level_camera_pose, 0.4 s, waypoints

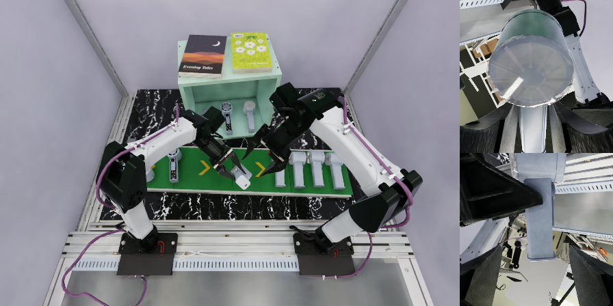R 66 573 300, -53 84 -13, 73 37 -57, 68. L 23 640 293, 70 57 -43, 70 -40 59, 30. Camera 853, -1 86 51, 100 1 0
R516643325447584487573537443068 L506660323570557457570460559030

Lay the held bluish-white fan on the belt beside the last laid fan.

R516643325447584486573537443068 L506659323571555456569460560000
